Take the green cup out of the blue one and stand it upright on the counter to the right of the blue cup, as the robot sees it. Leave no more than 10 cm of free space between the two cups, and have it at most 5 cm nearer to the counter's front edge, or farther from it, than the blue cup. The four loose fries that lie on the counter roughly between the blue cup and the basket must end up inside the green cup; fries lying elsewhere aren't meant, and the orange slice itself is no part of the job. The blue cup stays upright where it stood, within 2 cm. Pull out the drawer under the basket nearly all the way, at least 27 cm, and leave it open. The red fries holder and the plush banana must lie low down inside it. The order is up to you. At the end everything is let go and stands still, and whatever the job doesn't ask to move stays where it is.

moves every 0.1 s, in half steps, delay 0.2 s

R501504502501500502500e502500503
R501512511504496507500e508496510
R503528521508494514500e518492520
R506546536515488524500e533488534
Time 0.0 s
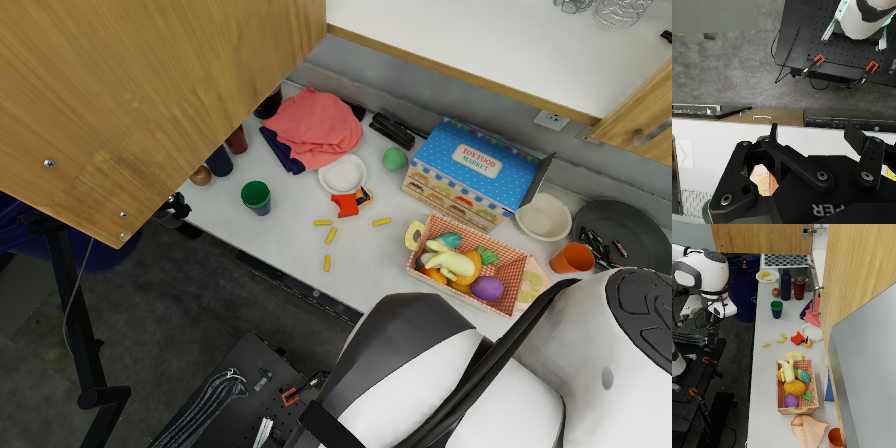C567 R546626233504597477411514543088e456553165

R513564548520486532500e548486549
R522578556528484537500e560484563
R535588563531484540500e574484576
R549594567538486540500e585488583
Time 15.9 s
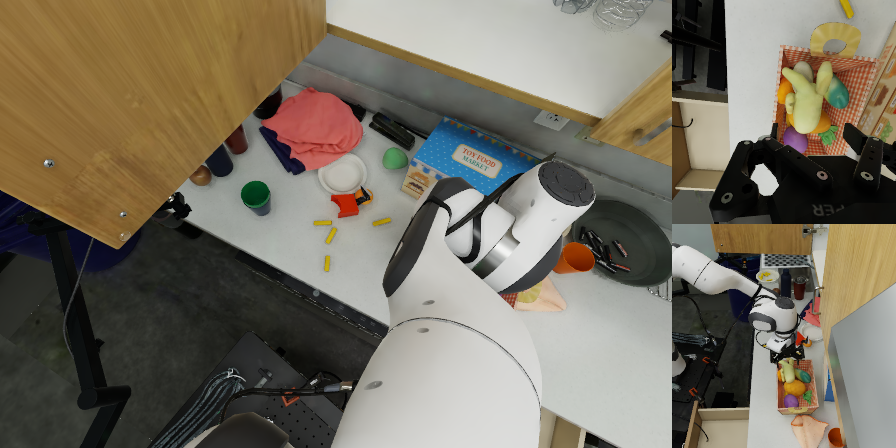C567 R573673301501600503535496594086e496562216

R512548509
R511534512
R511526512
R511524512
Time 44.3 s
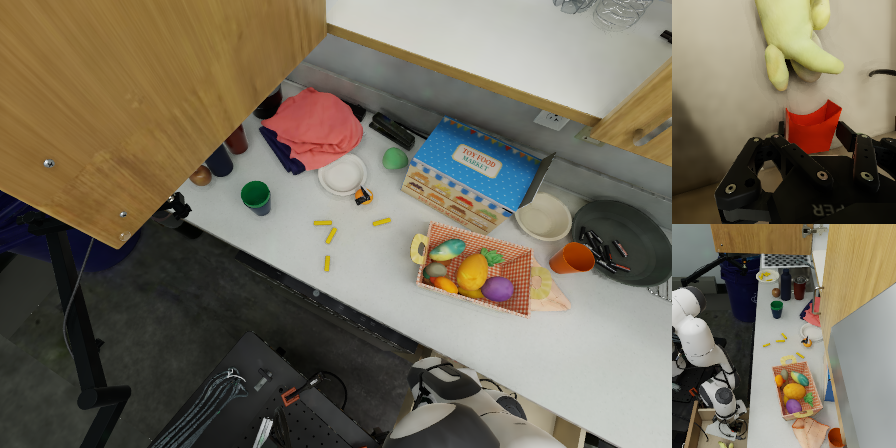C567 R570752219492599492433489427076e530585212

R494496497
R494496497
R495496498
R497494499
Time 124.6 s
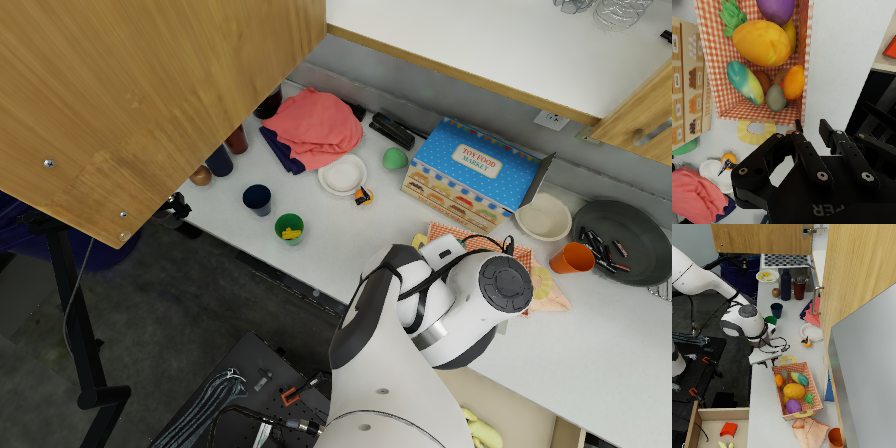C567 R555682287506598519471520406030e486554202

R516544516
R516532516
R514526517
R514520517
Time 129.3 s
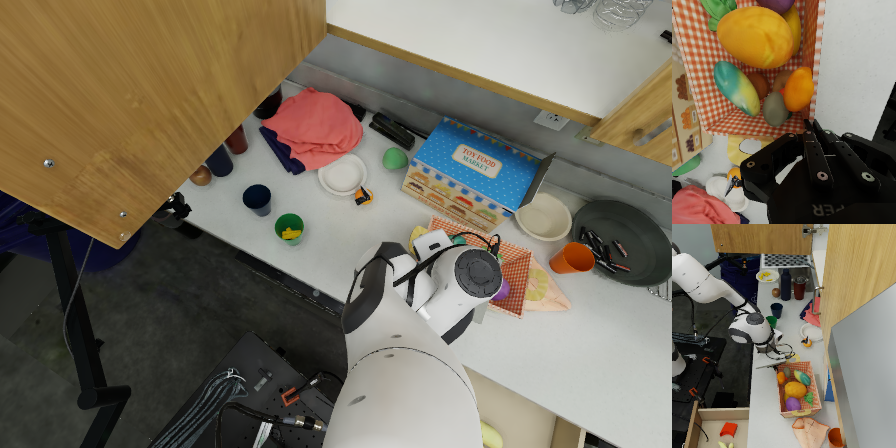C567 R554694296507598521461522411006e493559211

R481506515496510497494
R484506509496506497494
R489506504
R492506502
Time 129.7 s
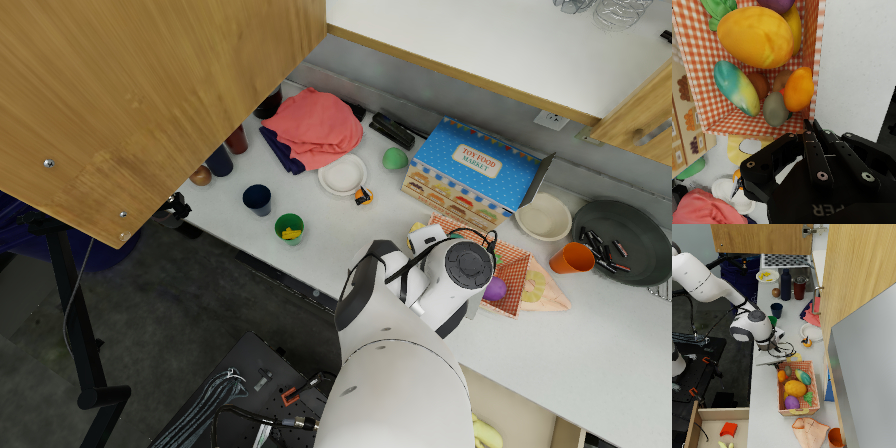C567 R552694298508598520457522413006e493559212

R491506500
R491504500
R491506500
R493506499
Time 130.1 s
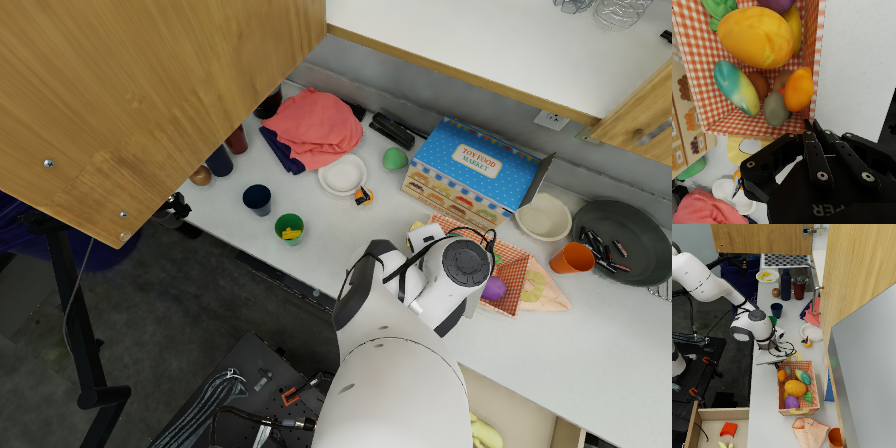C567 R552694299509598520456522413006e493559213

R493506499
R493506499
R493504499
R495504498
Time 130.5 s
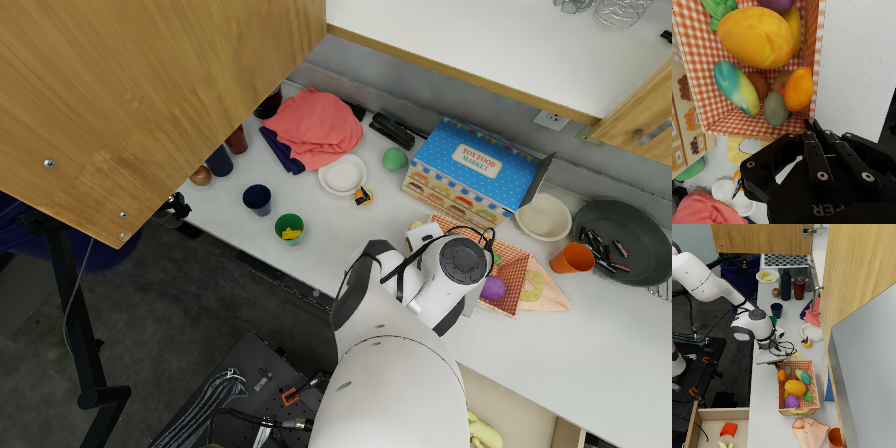C567 R552694299510598520456522413006e492559213

R495504498
R495504498
R495504498
R495504498
R495504498
R495504498498502501520
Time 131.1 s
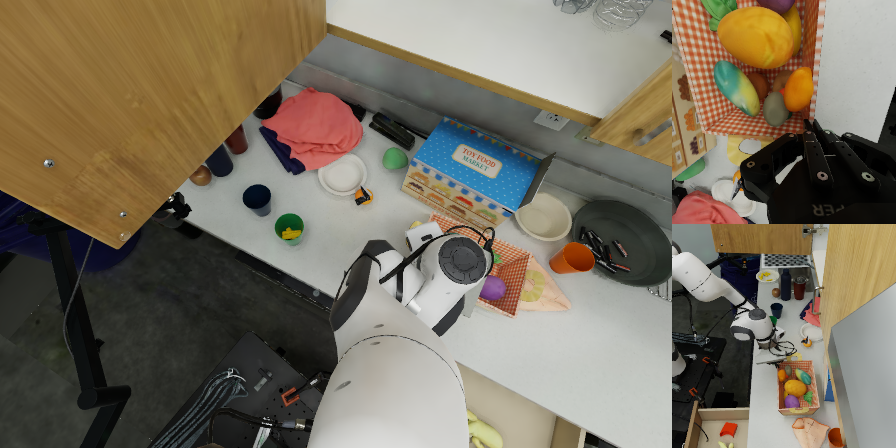C567 R552694299510598519456522413006e492559213

R495504498498502501521
R495504498498500501520
R497500499498500501510
R504488500
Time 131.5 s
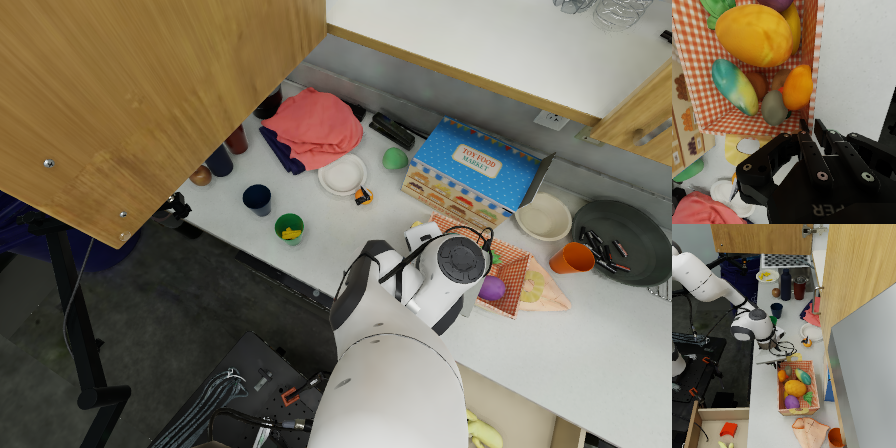C567 R551695299509598519456521413017e492559213

R508482498
R507482496
R502486495
R498488492
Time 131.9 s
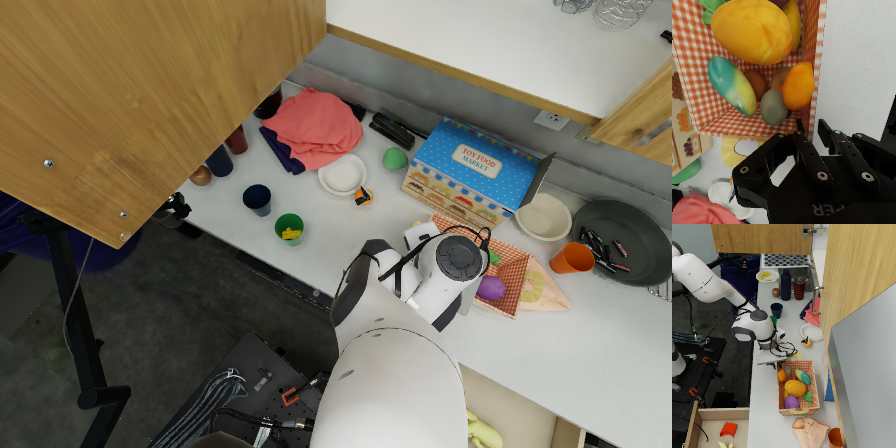C567 R551696300509598518456520413027e493560214

R495490491
R493494492
R492466486
R491438480
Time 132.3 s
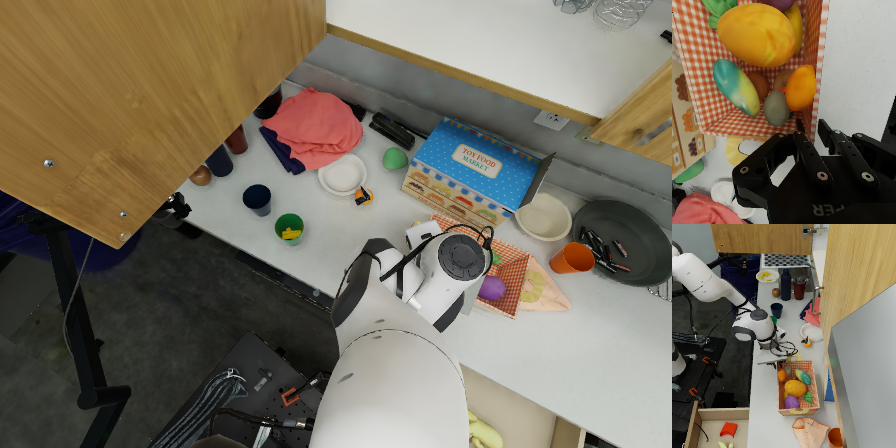C567 R552695300509598519456521413027e492560214

R468412467500500500510
R443396456502500499510
R423410449502500499525
R416430451501500497516
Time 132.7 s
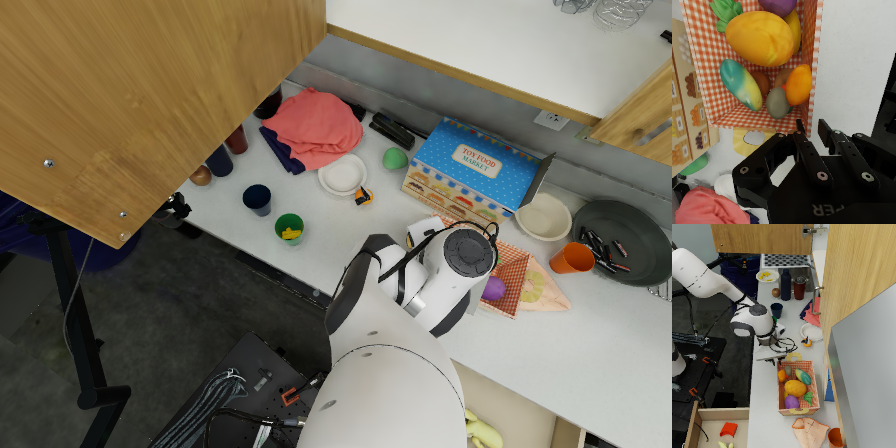C567 R550687298509598518456520413031e488557209

R419452458499500498514
R431470467
R453484478
R463490484502500499509
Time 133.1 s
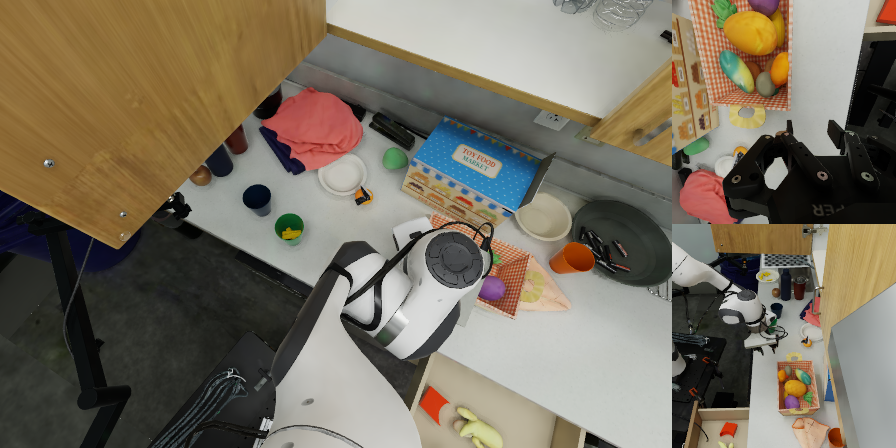C567 R540675292509598518456520413052e478552197

R471492489502500499510
R472492490503500501509
R474490494
R474490494
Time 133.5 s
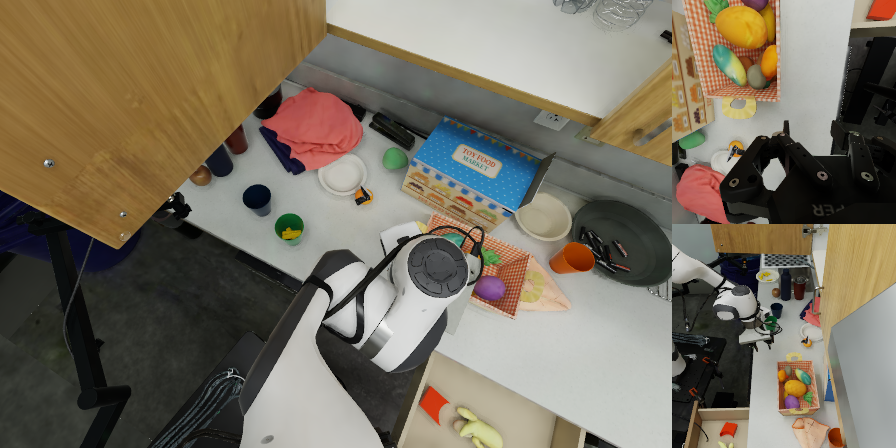C567 R535673289510598518456520413060e473551192

R473490497
R473490497
R474490498
R478492501
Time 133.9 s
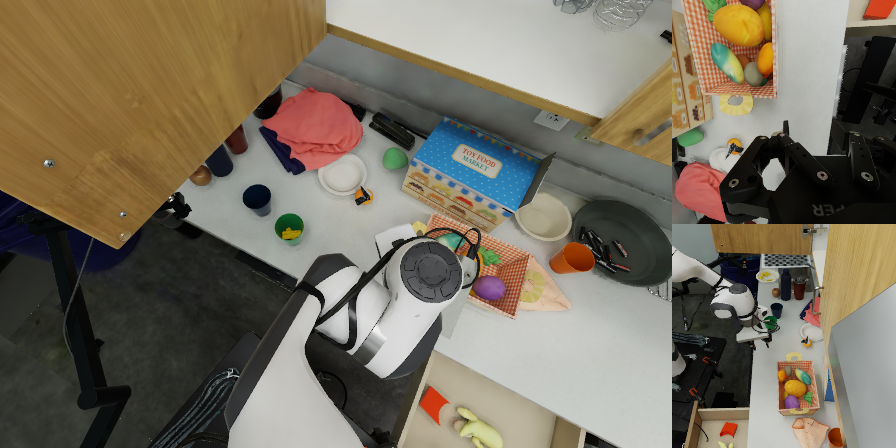C567 R533672288510598518456520413060e472550190

R482494501
R486498503
R487500505
R488500507
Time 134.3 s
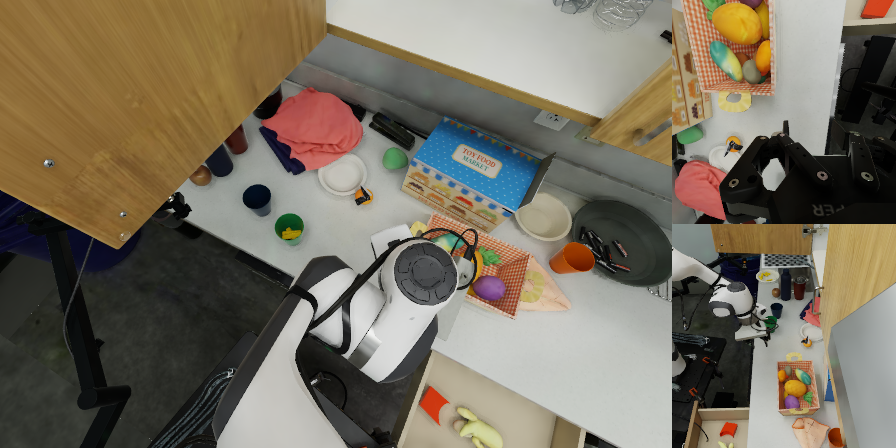C567 R532671287510598518456520413060e470550188

R488500507
R490500506
R493500504
hold
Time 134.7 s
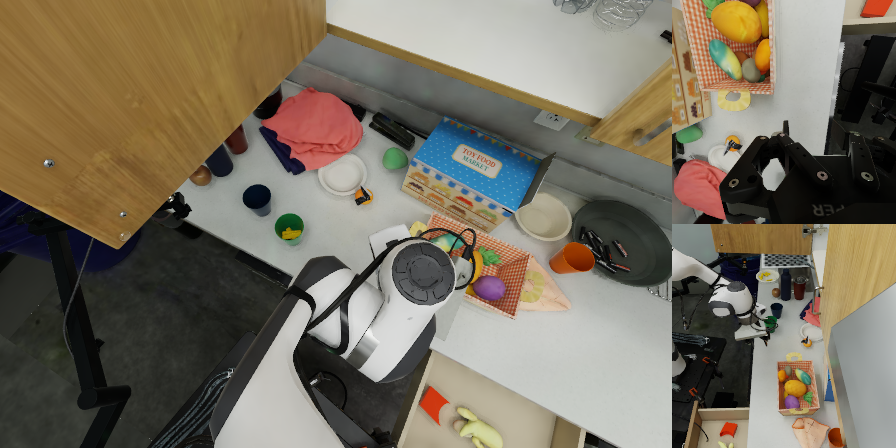C567 R531671287510598518456520413060e470550188

hold
hold
hold
hold
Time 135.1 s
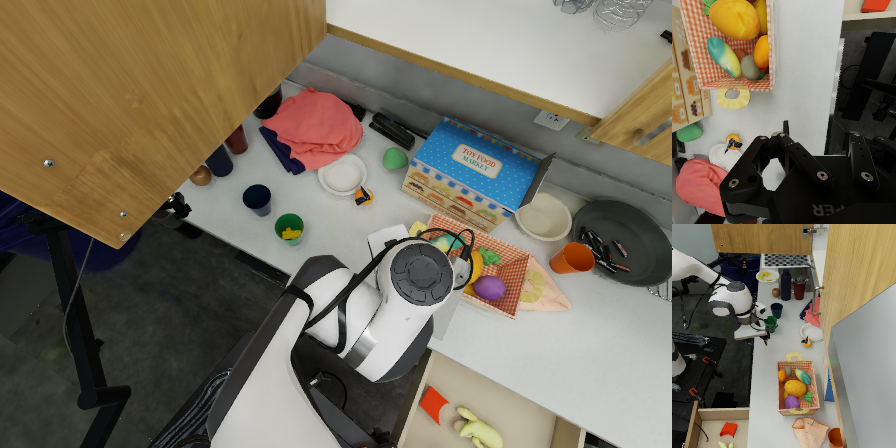C567 R530671287509598518455520413060e469550188

hold
hold
hold
hold
hold
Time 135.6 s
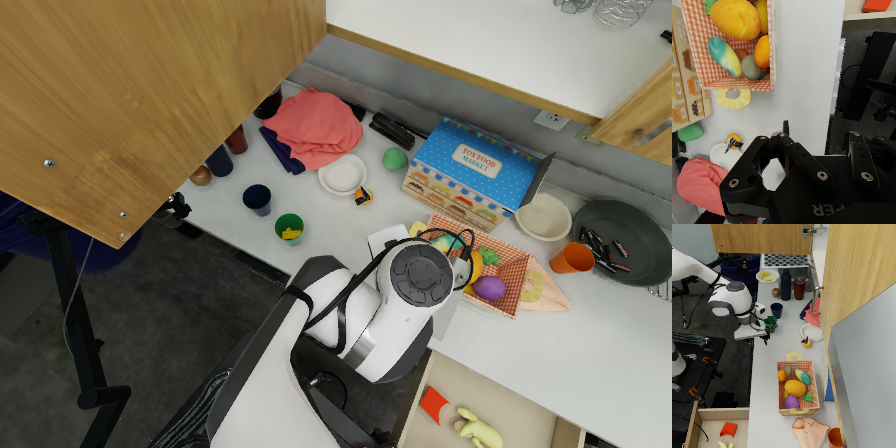C567 R530671287509598519455521413060e469550188

hold
hold
hold
hold
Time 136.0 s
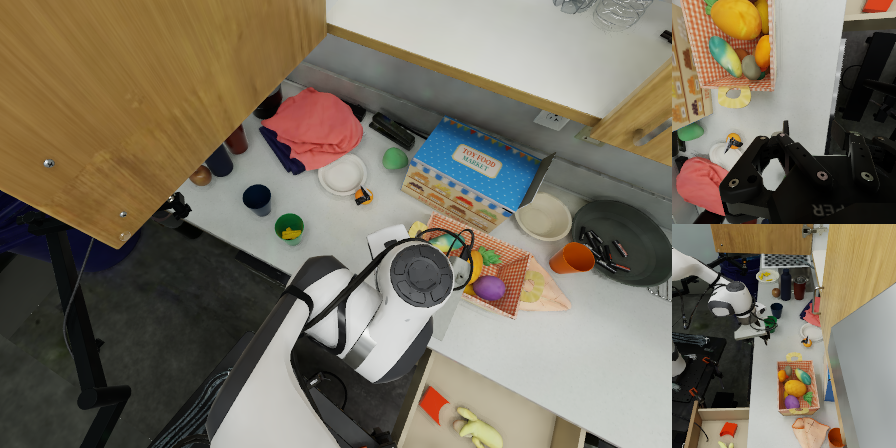C567 R530671287509598519456521413060e469550188

hold
hold
hold
hold
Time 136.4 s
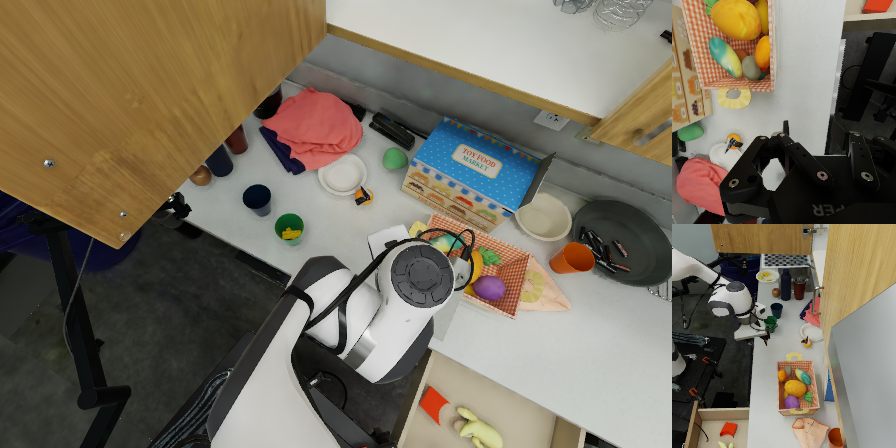C567 R530671287509598519456521413060e469550188

done
